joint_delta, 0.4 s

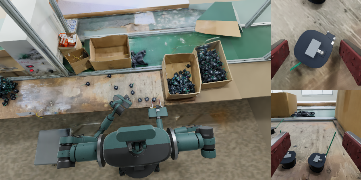R joints 110 -72 -7 103 -66 -94 -82, 353 -194 94, 100 0 -10, 0 -100 -1, 58. L joints -89 -113 143 -105 21 90 -6, 420 51 22, 41 -33 -85, -63 -78 0, 56. Camera -18 -1 1257, 39 -2 -92, -9 -100 -1

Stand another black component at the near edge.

R501498502497503499500499 L499501497508499491497456
